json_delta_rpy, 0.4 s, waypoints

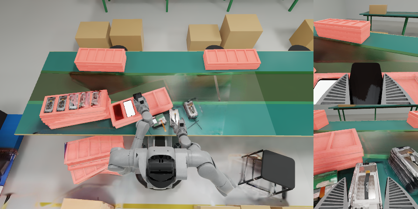R 425 -145 95, 84 9 -54, 10 -99 -2, 85. L 600 187 146, 83 31 -47, 34 -94 -1, 73. Camera -193 6 1461, 49 1 -87, 1 -100 -1

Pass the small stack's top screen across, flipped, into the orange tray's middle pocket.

{"right": {"position": {"x": -0.5, "y": -1.4, "z": -6.9}, "rotation": {"roll": -1.0, "pitch": 0.0, "yaw": 0.0}, "grip": 0.72}, "left": {"position": {"x": -3.2, "y": -5.4, "z": -4.2}, "rotation": {"roll": -0.7, "pitch": 0.7, "yaw": -0.1}, "grip": 0.56}}
